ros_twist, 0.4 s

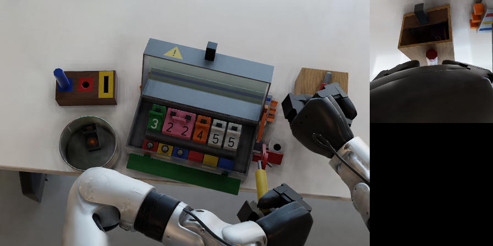R 380 -193 100, 63 -24 -74, 33 94 -2, 30, tips -30 62 135, -29 97 126, -56 38 53. L 189 -87 148, 51 27 -82, -17 -90 -40, 12, tips 28 72 126, 28 92 122, 58 42 50. Camera 44 21 1020, 30 2 -95, 5 -100 0

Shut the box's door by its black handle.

right_twist: {linear: {x: 0.010, y: 0.057, z: 0.086}, angular: {x: 0.03, y: 0.08, z: 0.08}}
right_gripper: {position: 0.039}
right_thumb: {thumb_x: 0.000, thumb_y: 0.000, thumb_z: 0.000}
right_index: {index_x: 0.000, index_y: 0.000, index_z: 0.000}
right_middle: {middle_x: 0.000, middle_y: 0.000, middle_z: 0.000}
left_twist: {linear: {x: 0.076, y: -0.011, z: 0.010}, angular: {x: -0.03, y: -0.17, z: -0.08}}
left_gripper: {position: 0.000}
left_thumb: {thumb_x: 0.000, thumb_y: 0.000, thumb_z: 0.000}
left_index: {index_x: 0.000, index_y: 0.000, index_z: 0.000}
left_middle: {middle_x: 0.000, middle_y: 0.000, middle_z: 0.000}
